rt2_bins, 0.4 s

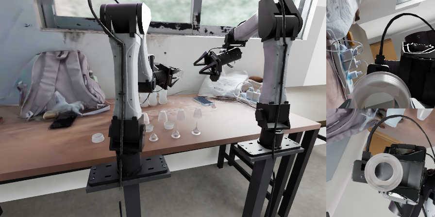R 352 -128 243, 17 92 -34, -90 1 -43, 70. L 357 -21 216, 43 -90 5, -27 -7 96, 37. Camera -369 230 324, 91 -23 -34, -24 -97 0

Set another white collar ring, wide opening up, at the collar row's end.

0 128 128 128 128 128 127 70 128 128 129 128 129 127 186
